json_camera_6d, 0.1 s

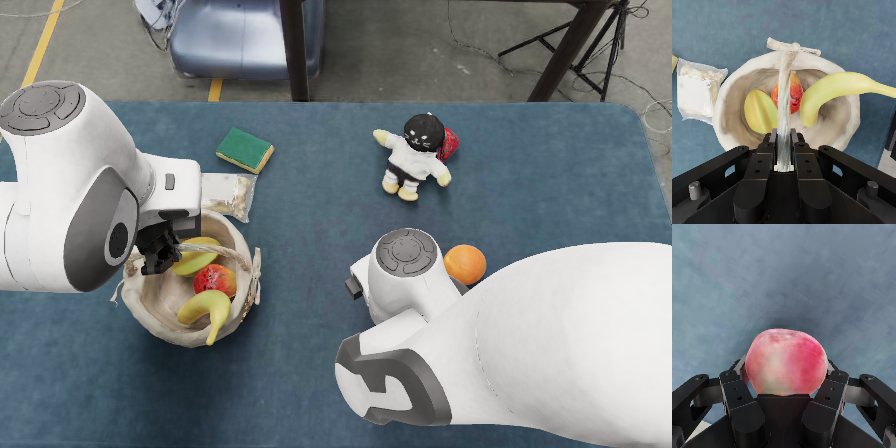R 103 199 806, 7 51 85, 85 -48 21, 64. L -240 35 686, 1 41 91, 12 91 -40, 11. Camera 859, -1 -41 -91
{"right": {"position": [0.103, 0.199, 0.806], "rotation": [-0.515, -0.714, 0.474, 0.854, -0.476, 0.211], "gripper": 0.064}, "left": {"position": [-0.240, 0.035, 0.686], "rotation": [0.993, -0.108, 0.042, 0.116, 0.907, -0.405], "gripper": 0.011}}

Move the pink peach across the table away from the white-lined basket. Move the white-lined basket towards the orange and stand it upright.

{"right": {"position": [0.104, 0.186, 0.782], "rotation": [-0.423, -0.760, 0.494, 0.904, -0.391, 0.173], "gripper": 0.024}, "left": {"position": [-0.240, 0.036, 0.686], "rotation": [0.993, -0.108, 0.042, 0.116, 0.906, -0.406], "gripper": 0.000}}
